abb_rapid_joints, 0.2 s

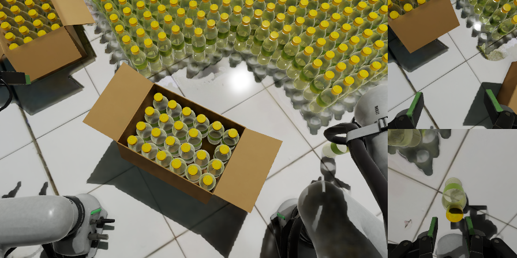R joints -41 -46 14 -169 13 122 -8, 247 -518 196, -2 2 -100, -48 -88 -1, 45. L joints 6 -62 7 -161 1 125 10, 343 445 370, 44 -2 -90, 3 -100 4, 90. Camera 57 -47 925, 28 3 -96, 2 -100 -3
T_ROB_R: MoveAbsJ [-41.2,-45.7,14.0,-169.0,12.7,122.2,-7.7], vmax, fine, tool0;
T_ROB_R: g_MoveTo 45.3;
T_ROB_L: MoveAbsJ [5.7,-61.7,7.2,-161.1,0.7,125.2,9.9], vmax, fine, tool0;
T_ROB_L: g_MoveTo 90.3;

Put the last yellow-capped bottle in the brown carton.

T_ROB_R: MoveAbsJ [-41.1,-46.8,13.9,-169.6,11.9,123.1,-9.0], vmax, fine, tool0;
T_ROB_R: g_MoveTo 45.4;
